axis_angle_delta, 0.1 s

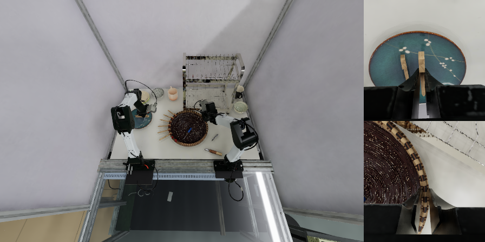R 378 -163 56, 63 26 -73, 44 -90 6, 14. L 382 328 70, -5 -27 -96, -100 2 4, 7. Camera -190 -4 979, 50 2 -87, 1 -100 -2

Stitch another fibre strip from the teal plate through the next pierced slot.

right position: -1.1 -0.4 -1.3; rotation: -0.20 0.97 -0.16 3.1; gripper: 0.0
left position: -1.4 -4.0 2.3; rotation: -0.15 -0.20 0.97 7.0; gripper: 0.0
